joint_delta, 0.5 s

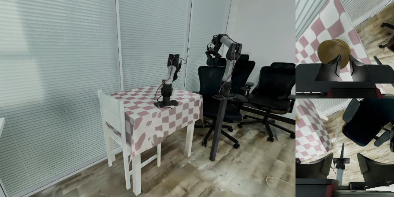R joints -11 85 109 -87 -5 -10, 272 -353 309, 47 0 -88, 1 -100 1, 87. L joints -39 136 123 -54 -28 -18, 448 36 87, 57 15 -81, -17 -94 -29, 28. Camera -967 801 434, 89 -31 -33, -32 -95 1

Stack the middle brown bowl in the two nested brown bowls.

L472453526413511467502
